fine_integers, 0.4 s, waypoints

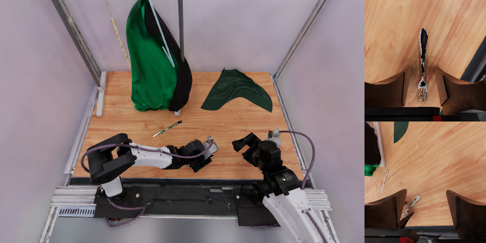R 197 -244 107, 81 9 -58, -32 -76 -57, 86. L 165 -61 18, 31 -60 -74, -89 -46 0, 52. Camera -111 12 859, 51 2 -86, 2 -100 -1
19668,-24433,10696,-23605,8065,-11544,8580,16547,-6086,1834,22370,-13665,8667,5179

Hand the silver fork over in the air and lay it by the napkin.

19672,-24432,10705,-23602,8064,-11547,4970,16547,-6086,1834,22370,-13665,8667,1196
